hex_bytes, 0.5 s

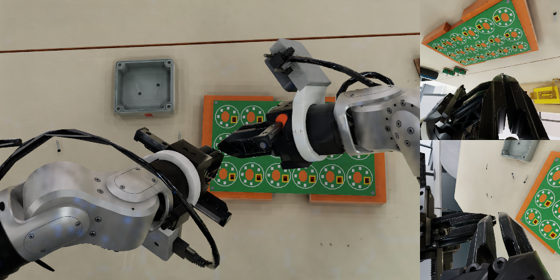R -26 567 150, -86 51 3, 44 70 56, 9. L -43 570 136, 38 81 45, -82 8 56, 2. Camera 690, -8 96 26, 100 8 0

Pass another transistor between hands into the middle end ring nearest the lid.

8018008058048007F2FFF7FA8027FE800800800FFF
